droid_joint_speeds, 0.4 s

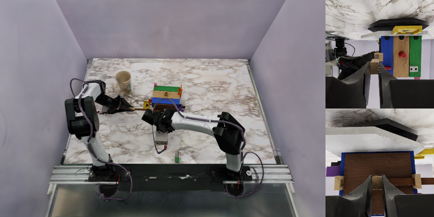R joints 63 111 83 -48 29 -116, 286 26 96, 51 -3 -86, 7 100 0, 14. L joints 8 110 76 -67 43 -73, 319 212 102, -5 -70 -72, 100 -7 0, 12. Camera -162 46 951, 50 -1 -87, -1 -100 1

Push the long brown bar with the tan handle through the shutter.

[0.00, 0.00, 0.00, 0.00, 0.00, 0.00, 1.00, -0.05, -0.03, -0.03, 0.05, 0.01, -0.07, 1.00]
